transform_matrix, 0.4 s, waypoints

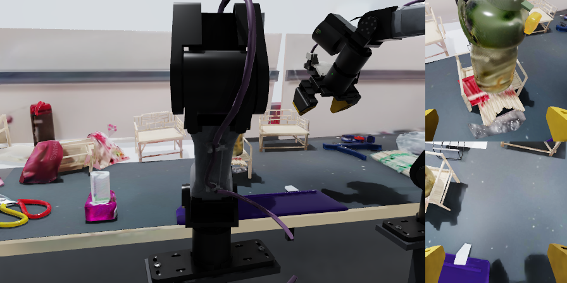R 276 -120 197, 63 7 -78, 12 -99 0, 92. L 289 130 176, 82 -38 -42, -41 -91 2, 93. Camera -497 368 339, 93 -26 -25, -27 -96 0
right matrix: 0.772 0.115 0.626 0.276 0.092 -0.993 0.069 -0.120 0.629 0.005 -0.777 0.197; gripper: 0.092
left matrix: 0.395 -0.410 0.822 0.289 -0.153 -0.912 -0.381 0.130 0.906 0.025 -0.423 0.176; gripper: 0.093

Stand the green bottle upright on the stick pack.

right matrix: 0.770 0.120 0.627 0.276 0.093 -0.993 0.076 -0.120 0.632 0.000 -0.775 0.197; gripper: 0.093
left matrix: 0.343 -0.438 0.831 0.293 -0.165 -0.899 -0.406 0.127 0.925 0.002 -0.380 0.197
